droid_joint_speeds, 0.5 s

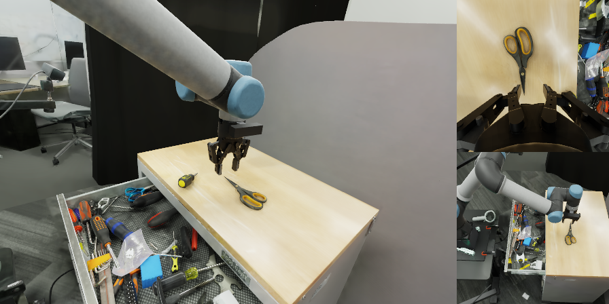R joints -185 -49 79 -120 -90 91, 726 74 66, -1 0 -100, -99 11 1, 50. Camera 318 -375 390, 61 68 -41, 77 -64 9

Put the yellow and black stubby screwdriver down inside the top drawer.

[0.07, -0.14, 0.24, -0.10, 0.00, 0.79, 0.41]
